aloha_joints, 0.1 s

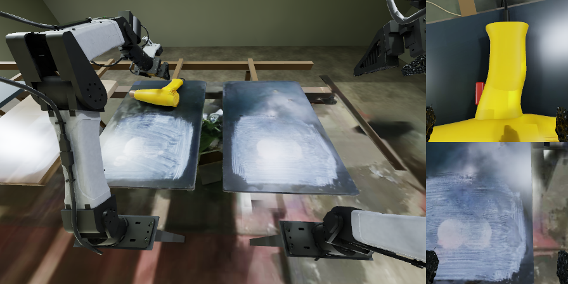R joints -14 76 100 -83 -7 -12, 277 -328 302, 50 -1 -86, -1 -100 0, 94. L joints 2 136 129 -50 9 13, 590 278 111, 53 -14 -84, -24 -97 1, 94. Camera -19 4 453, 58 3 -81, 3 -100 -2
[0.037, 2.372, 2.243, -0.876, 0.154, 0.229, 1.00, -0.252, 1.331, 1.740, -1.457, -0.115, -0.215, 1.00]

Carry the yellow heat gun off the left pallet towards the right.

[0.033, 2.385, 2.258, -0.863, 0.173, 0.244, 1.00, -0.252, 1.331, 1.740, -1.457, -0.115, -0.215, 1.00]
